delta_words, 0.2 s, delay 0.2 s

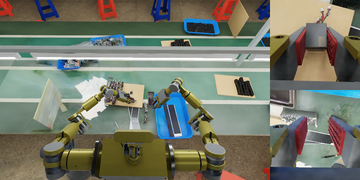R 160 1246 644, -41 91 -7, 16 0 -99, 30. L -26 1320 739, 63 77 14, 22 0 -98, 24. Camera 1369, 0 84 54, 100 0 0

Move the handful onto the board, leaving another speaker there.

R right 0 close 1 L left 23 down 2 away 38 tipaway 1 ccw 28 close 5
